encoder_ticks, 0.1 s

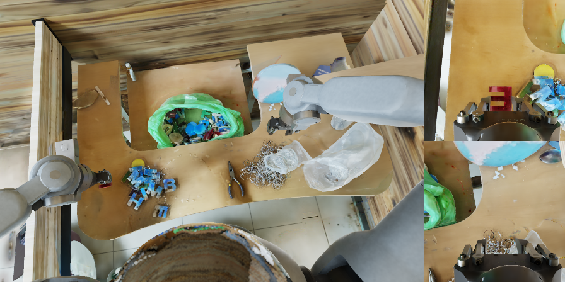R joints -113 -50 55 112 167 -20 39, 412 -247 148, 8 -2 -100, -10 -99 1, 47. L joints 137 1 -84 -132 -139 29 -62, 301 317 131, 18 2 -98, 13 -99 0, 36. Camera 94 -8 1001, 34 -2 -94, -7 -100 0
763,1474,2671,3317,3943,1816,2491,47,3604,2063,1097,543,463,2380,1339,36

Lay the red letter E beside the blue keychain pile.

674,1492,2737,3296,3935,1834,2521,48,3622,2011,1115,567,533,2421,1394,25
